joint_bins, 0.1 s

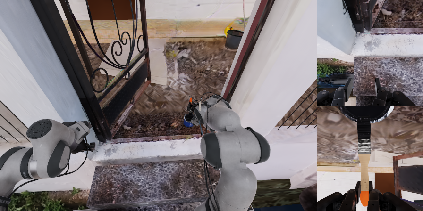R joints 8 13 -13 -118 147 154 27, 733 -350 305, 93 15 -33, -16 99 -1, 19. L joints 0 -64 0 -154 0 108 -1, 304 309 424, 31 0 -95, 0 -100 0, 47. Camera -83 -32 1122, 70 -5 -71, -6 -100 0

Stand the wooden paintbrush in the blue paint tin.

127 133 128 127 131 122 124 0 128 128 128 128 128 128 128 133
